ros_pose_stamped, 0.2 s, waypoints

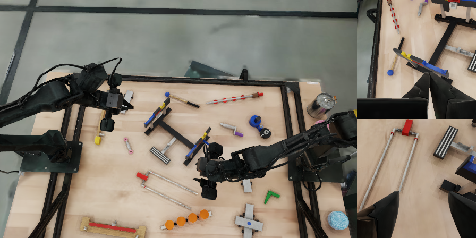R -66 -47 122, 13 62 -77, 99 -15 4, 47. L 121 192 227, 15 -73 -67, -94 11 -33, 0. Camera -305 29 1070, 42 0 -91, 3 -100 2
right_pose: {position: {x: -0.0655, y: -0.0469, z: 0.1220}, orientation: {x: -0.711, y: -0.617, z: -0.267, w: 0.206}}
right_gripper: {position: 0.0468}
left_pose: {position: {x: 0.1212, y: 0.1920, z: 0.2269}, orientation: {x: 0.560, y: -0.723, z: 0.364, w: 0.179}}
left_gripper: {position: 0.0000}

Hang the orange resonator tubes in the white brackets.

right_pose: {position: {x: -0.1700, y: -0.0246, z: 0.0929}, orientation: {x: -0.612, y: -0.739, z: -0.187, w: 0.210}}
right_gripper: {position: 0.0467}
left_pose: {position: {x: 0.1013, y: 0.2469, z: 0.2421}, orientation: {x: 0.579, y: -0.679, z: 0.435, w: 0.118}}
